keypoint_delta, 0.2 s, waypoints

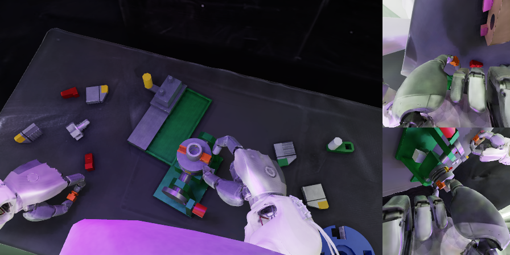R 42 625 195, -62 70 36, -51 -1 -86, 30, tips -45 -74 199, -41 -110 199, -21 -75 99, -2 -79 92, 15 -87 82. L -271 740 146, 16 99 -3, 31 -2 95, 16, tips -42 85 194, -43 112 197, -20 75 102, 0 77 96, 19 83 84. Camera 796, 0 92 40, 100 0 0

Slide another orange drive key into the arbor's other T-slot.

R500500500502500504497500496t500500500i500501500l500500500 L506494510485502490494502521i500500500m500500500r500500500
